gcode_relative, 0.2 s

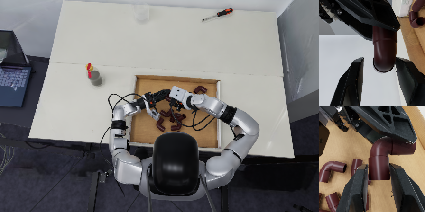R 301 -1 114, 26 64 -72, 94 -33 5, 22. L 331 23 120, 44 -90 2, 9 2 -100, 36. Camera -24 53 1003, 32 0 -95, 5 -100 2

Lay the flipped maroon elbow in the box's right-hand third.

T1 G91 G1 X-2.5 Y-26.1 Z-11.7 A-1.7 B1.6 C-0.4 S10.5
T2 G91 G1 X-6.5 Y24.0 Z-1.3 A0.8 B0.1 C1.5 S37.6
